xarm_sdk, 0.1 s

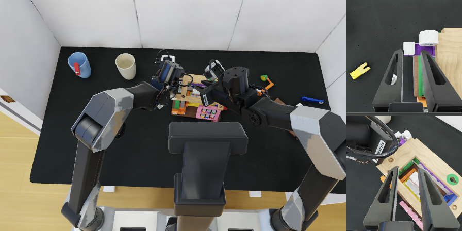R 388 -39 240, 63 56 -53, 63 -77 -7, 27. L 458 67 153, 70 -10 -71, -13 -99 1, 25. Camera -30 40 968, 39 1 -92, 1 -100 -1
right.set_servo_cartesian([388.2, -39.4, 240.2, -172.3, -57.3, 32.6])
right.set_gripper_position(244)
left.set_servo_cartesian([458.3, 67.3, 153.2, 179.0, -45.0, -6.5])
left.set_gripper_position(223)

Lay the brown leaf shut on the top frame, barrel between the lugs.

left.set_servo_cartesian([443.3, 68.8, 169.5, 179.3, -45.1, -6.4])
left.set_gripper_position(228)
